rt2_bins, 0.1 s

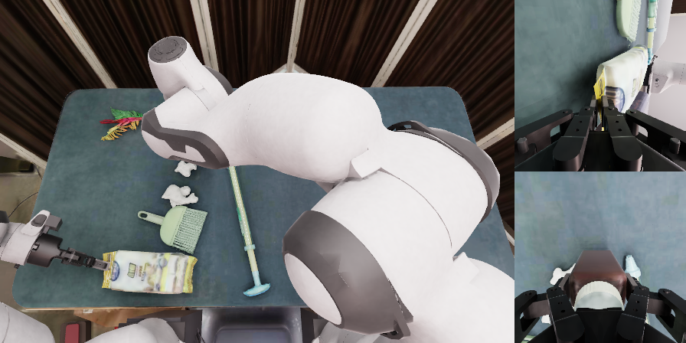R 529 125 135, 2 0 -100, -6 -100 0, 57. L 202 388 45, -24 -83 -50, -7 -50 86, 4. Camera 133 -21 850, 38 -1 -93, -2 -100 0

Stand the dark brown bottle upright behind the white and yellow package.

0 128 128 132 128 128 128 203 128 128 132 128 128 128 255
